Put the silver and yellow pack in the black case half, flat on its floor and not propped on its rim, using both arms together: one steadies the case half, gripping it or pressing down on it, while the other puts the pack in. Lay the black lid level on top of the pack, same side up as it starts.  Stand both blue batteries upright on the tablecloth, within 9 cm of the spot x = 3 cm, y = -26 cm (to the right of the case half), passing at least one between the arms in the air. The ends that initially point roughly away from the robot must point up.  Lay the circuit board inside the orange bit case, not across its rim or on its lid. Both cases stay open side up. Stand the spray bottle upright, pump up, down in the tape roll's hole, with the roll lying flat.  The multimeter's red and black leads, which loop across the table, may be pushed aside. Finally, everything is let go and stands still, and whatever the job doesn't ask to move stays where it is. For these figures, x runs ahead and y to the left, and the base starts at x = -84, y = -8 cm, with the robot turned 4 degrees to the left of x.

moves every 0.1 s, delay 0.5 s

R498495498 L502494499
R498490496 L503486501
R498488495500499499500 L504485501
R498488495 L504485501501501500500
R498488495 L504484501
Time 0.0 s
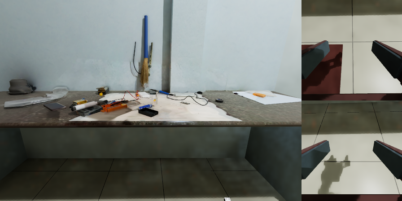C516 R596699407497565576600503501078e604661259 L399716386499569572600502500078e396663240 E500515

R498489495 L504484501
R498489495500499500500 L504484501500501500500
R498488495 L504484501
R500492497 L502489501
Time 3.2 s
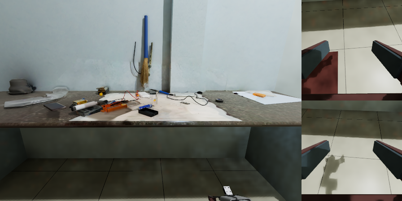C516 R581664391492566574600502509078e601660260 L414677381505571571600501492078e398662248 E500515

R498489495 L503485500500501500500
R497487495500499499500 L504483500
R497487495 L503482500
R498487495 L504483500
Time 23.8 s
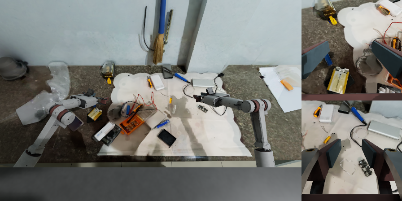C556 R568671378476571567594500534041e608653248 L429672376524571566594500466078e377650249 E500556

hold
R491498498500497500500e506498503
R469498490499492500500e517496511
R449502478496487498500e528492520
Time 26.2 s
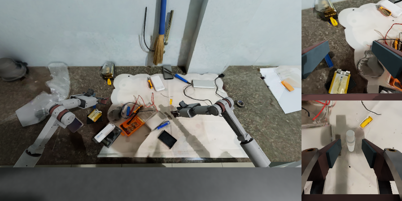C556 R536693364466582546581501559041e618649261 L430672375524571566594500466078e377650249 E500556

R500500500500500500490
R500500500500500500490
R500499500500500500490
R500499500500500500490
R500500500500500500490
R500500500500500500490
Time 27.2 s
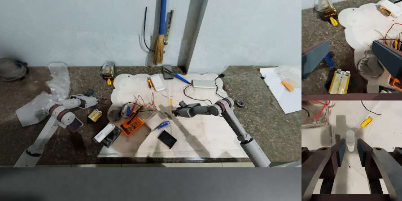C556 R536693364466582546581501559019e618649261 L430672375524571566594500466078e377650249 E500556

R500499500500500500495
R500493500500500500505
R500488500
R500485500
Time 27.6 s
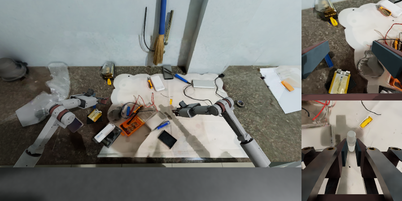C556 R536693364466582546581501559013e618649261 L430672375524571566594500466078e377650249 E500556

R500485500
R500485501
R500485501
R500485501
R499486501
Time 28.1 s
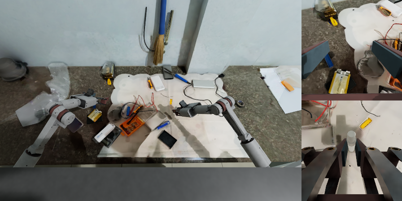C556 R537690363466582546581500559013e618649262 L430672375524571566594500466078e377650249 E500556

R499492501
R500497500
hold
hold
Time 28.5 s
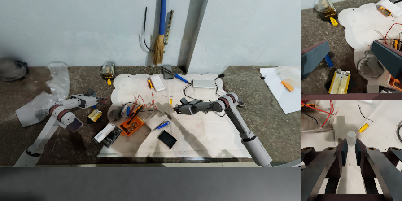C556 R537684363466582546581500559013e618648264 L430672375524571566594500466078e377650249 E500556

R506499503500502500500e501500498
R525498510500506501500e504500493
R550498517499511502500e508501486
R574499520499516501500e511500480
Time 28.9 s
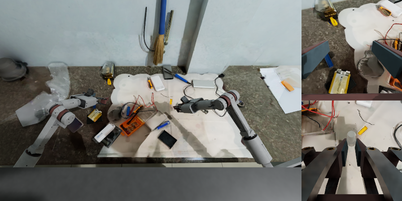C556 R537682364466582546581500559013e618648265 L430672375524571566594500466078e377650249 E500556

R594498519499520501500e514500476
R609498514499522501500e516498472
R618498507500523500500e518497471
R618497497500522499500e518496472
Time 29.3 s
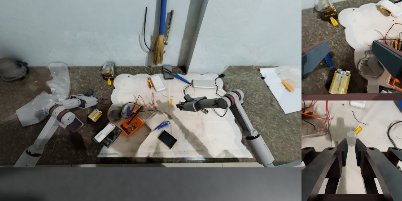C557 R547680363469581549586502551013e619648256 L430672371524571566594500465078e376649245 E500556

R612496489500520498500e517495475
R597494485500517498500e514494479
R573495485500513499500e511495485
R544496491500508499500e507497491
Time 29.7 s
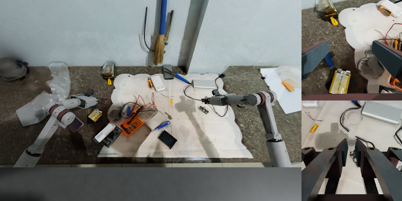C557 R593679369485581556598503521013e625647246 L430672371524571566594500465078e376649245 E500556

R516498496e503498498
R502499499
hold
hold
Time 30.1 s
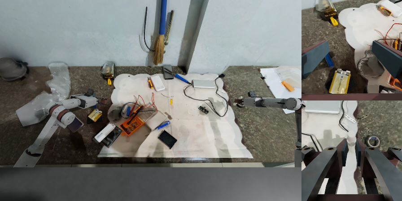C557 R636677363503581558600501494013e631645237 L430672371524571566594500465078e376649245 E500556

hold
R506506508e499500506
R518519526e496500519
R525529536e495500528
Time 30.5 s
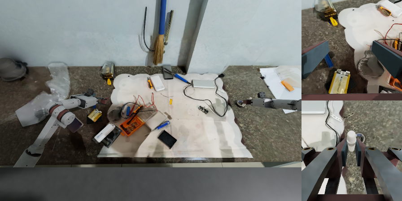C556 R639677369504582558600500493013e633645243 L430672375524571566594500466078e377650249 E500556

R518524528e495499523
R507510511e498499510
R500501502
hold
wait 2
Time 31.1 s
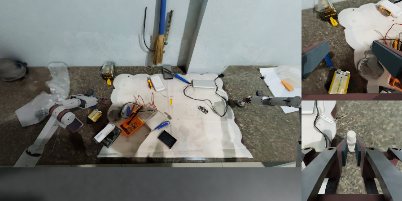C556 R648688379504582557600500493013e632645249 L430672375524571566594500466078e377650249 E500556

R500501502
R500503503
R500502502
R500502501
R500504500
R500504500
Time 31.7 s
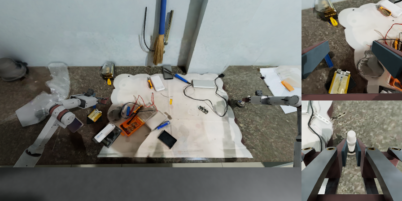C556 R647688381504582557600500493013e631645251 L430672375524571566594500466078e377650249 E500556

R500504500
R499502501
R500502500
R500503500
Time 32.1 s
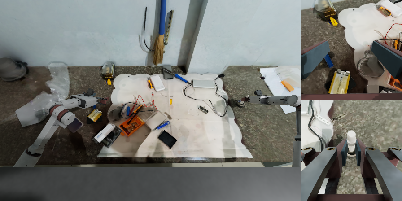C556 R647689381504582558600500493013e631645251 L430672375524571566594500466078e377650249 E500556

R500504500
R500504500
R500504500
R500504500
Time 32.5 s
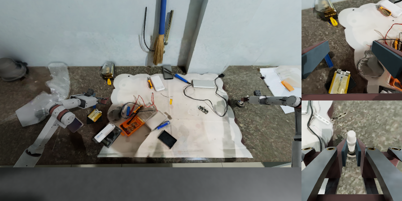C556 R647690382504582558600500493013e630645251 L430672375524571566594500466078e377650249 E500556

R500504499
hold
hold
hold
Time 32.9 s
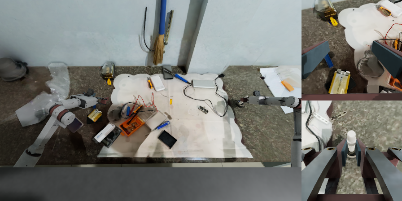C556 R647692382504582558600500493013e630646251 L430672375524571566594500466078e377650249 E500556

hold
R500499500500500500532
R500499500500500500532
R500500500500500500523
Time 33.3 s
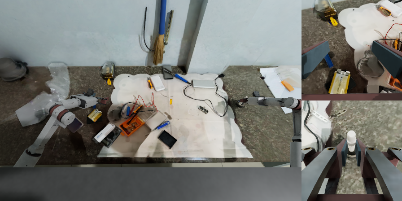C556 R647693382504582558600500493013e630646251 L430672375524571566594500466078e377650249 E500556

R499500500500500500506
hold
hold
hold
R500493500
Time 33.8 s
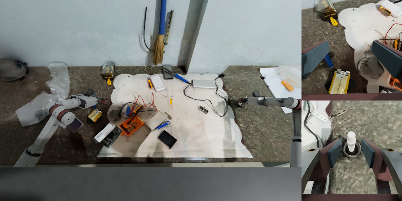C556 R647693382504582558600500493044e630646251 L430672375524571566594500466078e377650249 E500556

R500487500
R501485501
R501485501
R500485501
R500490501
R501490501500500500535
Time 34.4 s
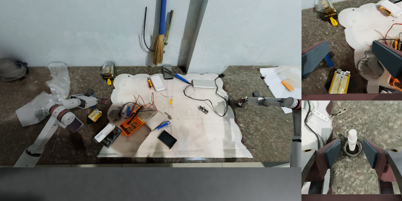C556 R647692381504582557600500494044e630646251 L430672375524571566594500466078e377650249 E500556

R500487500500500500535
R501485501501500500523
R501485500500500500507
R500485500
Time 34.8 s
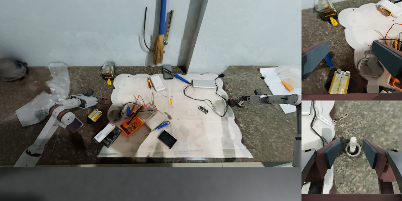C556 R646687381504582557600500494044e631645252 L430672375524571566594500466078e377650249 E500556

R500489501
R500496501
hold
hold
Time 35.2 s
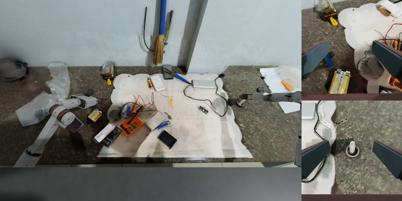C556 R647681381504582557600500494078e632644253 L430672375524571566594500466078e377650249 E500556

hold
R497499503499502502500e497500506
R488497511496505505500e489499524
R476491520493509507500e480497546
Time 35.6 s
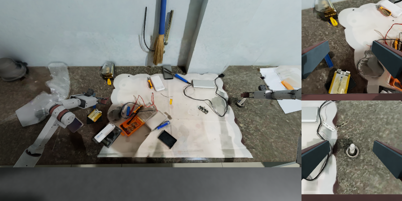C556 R647678381504582557600500494078e633644256 L430672375524571566594500466078e377650249 E500556

R464482528490512509500e472491563
R456473530489513510500e467482572
R454462528489513509500e466475571
R456456523490512506500e469470564
R464458518493510504500e474472550
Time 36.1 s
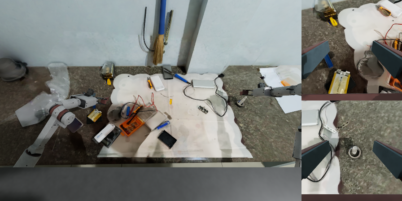C556 R642677385503586551599506485078e628642267 L430672375524571566594500466078e377650249 E500556

R478472511496506502500e484481530
R491488505e494491512
R498497502
hold
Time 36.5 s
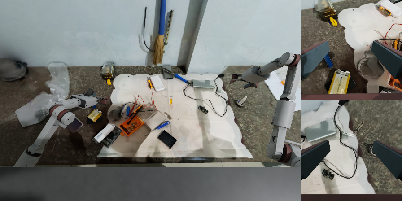C556 R624664395500594534592513463078e616635292 L430672375524571566594500466078e377650249 E500556

hold
hold
R491512494498502501500e492504497
R467544479491509503500e469515488
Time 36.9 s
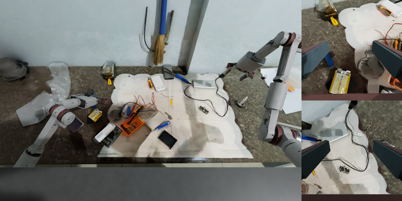C557 R618656392501595531589513457078e609629295 L430672371524571566594500465078e376649245 E500556

R441575459484515505500e444523478
R426585443482517504500e433525469
R427573439483515503500e437520467
R449546455488508502500e458510476
R478517482495502501500e483503490
R496502497
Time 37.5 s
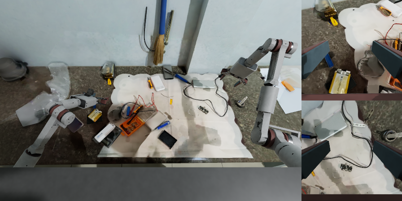C557 R606674383501598518581510443078e599633291 L430672371524571566594500465078e376649245 E500556

hold
hold
hold
R501507500500501500500e501501497
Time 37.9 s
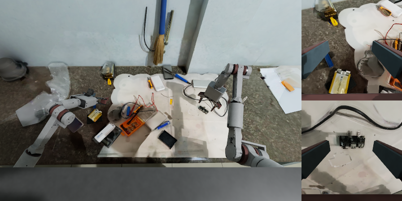C557 R584696364499600499572500431078e580640282 L430672371524571566594500465078e376649245 E500556

R504522500500502500500e503504493
R505523499e504504493
R502511497e502502496
R501502499
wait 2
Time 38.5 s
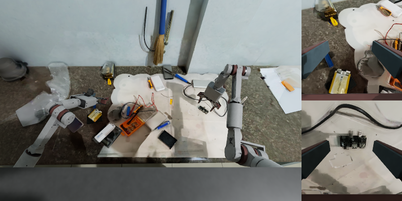C557 R586699365500600500571500430078e580640281 L430672371524571566594500465078e376649245 E500556

hold
R499503499
R498506499500498500500
R499507499
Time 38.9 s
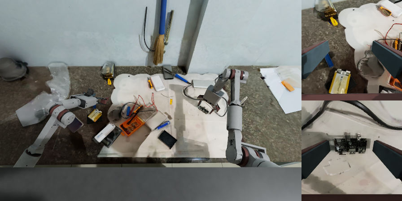C557 R586702364500600499571500430078e581641280 L430672371524571566594500465078e376649245 E500556

R499506498
R499503499
R500501500500500500460
R500500500500500500460
R499499500500499500460
R499502498500499500460
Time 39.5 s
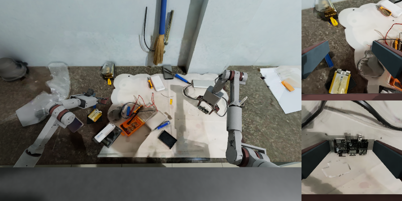C557 R586705364500600500572500430078e581641279 L430672371524571566594500465078e376649245 E500556

R500499499500500500460
R500501499500500500460
R500495499
R500489499
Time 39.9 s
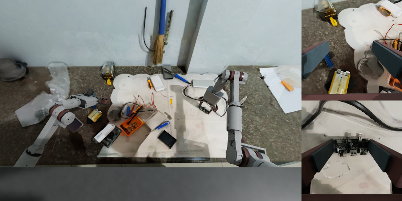C556 R586704370500600500572500431063e581641285 L430672375524571566594500466078e377650249 E500556

R500487500
R500486501
R500490501
R500497500
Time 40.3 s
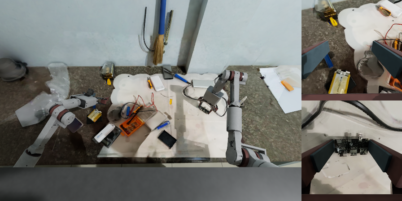C556 R586704370500600500572500431063e581641285 L430672375524571566594500466078e377650249 E500556

R499500500
hold
hold
hold
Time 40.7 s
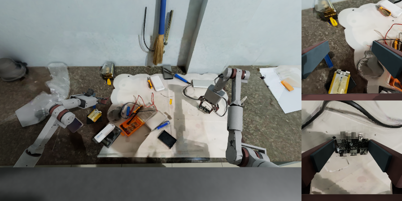C556 R586700369499600500572500430063e581641286 L430672375524571566594500466078e377650249 E500556

R486496503501495500490e497499501
R449488509503483501490e488497502
R410479511506470502490e478495503
R385472504508462501490e472494502
R383472493507461500490e471493502
R402477487506467500490e476493502
R438485488504479500490e485496500
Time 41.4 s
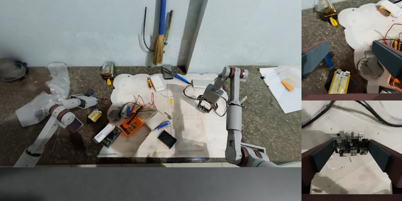C556 R576697371499600502580502439063e578640286 L430672375524571566594500466078e377650249 E500556

R478494494502492500490e494498500
R497499499
hold
hold
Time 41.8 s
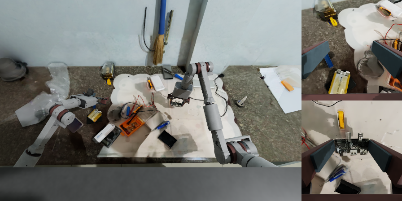C556 R528686369493599511599508492063e568638287 L429672375524571566594500466078e377650249 E500556

hold
R492500498500497499490e498499500
R470501491502489499490e493498499
R445502482504480500490e489498497
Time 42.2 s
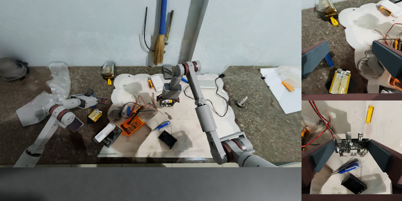C557 R523684363493599512600508498063e565637281 L430672371524571566594500465078e376649245 E500556

R429503472504474499490e485497497
R423506463504470498490e482496497
R426508457505470498490e483496496
R437508457504473498490e485497496
R453507464503479498490e488497497
R473505477502488499490e493498498
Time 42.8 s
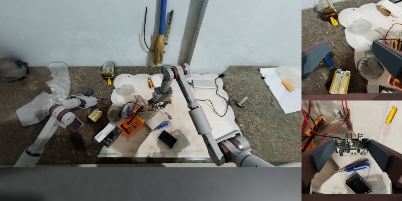C557 R503685356490598514597506525063e561637280 L430672371524571566594500465078e376649245 E500556

R491502491501495499490e498499499
hold
hold
hold
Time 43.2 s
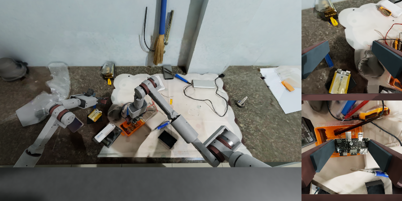C557 R474688338486598516579501561063e555635279 L430672371524571566594500465078e376649245 E500556

hold
R499506499
R498512498500501500490
R498513498
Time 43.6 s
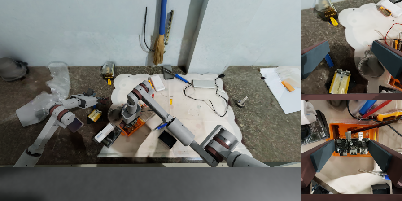C557 R472689336486598516576500565063e554635278 L430672371524571566594500465078e376649245 E500556

R497513497e506500506
R497513497500501500490e508499508
R500513500
R499513498
R498510497
R498507498
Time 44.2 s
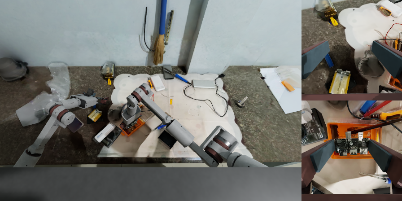C557 R470694334486598516576501565063e554635278 L430672371524571566594500465078e376649245 E500556

R499504499500501500514e505498507
R500501499500501500511e505498508
R501500501500500500509
hold
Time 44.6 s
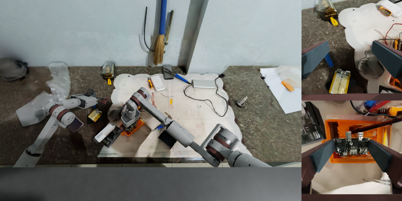C557 R470699335487598516577500564063e556635279 L430672371524571566594500465078e376649245 E500556

hold
hold
hold
R500493500500500500507
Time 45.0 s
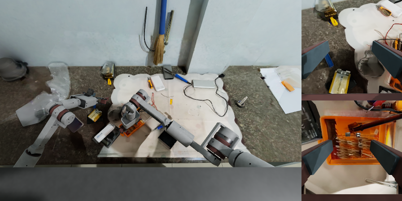C557 R470701334487598516578500563071e557635280 L430672371524571566594500465078e376649245 E500556

R500487500500500500507
R500486501500500500506
R500486501
R500486500e504494512
R500486500e505493514
R501486502
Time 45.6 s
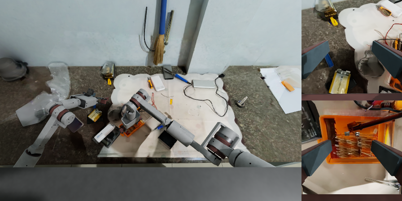C557 R470699334487598516578500563076e557635281 L430672371524571566594500465078e376649245 E500556

R500486501
R499491501
R499497501e503496507
Re504497506
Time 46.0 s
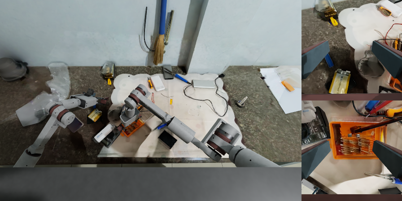C557 R470692334486598515578501563077e557633284 L430672371524571566594500465078e376649245 E500556

hold
hold
hold
R499500498500499501500e501502498
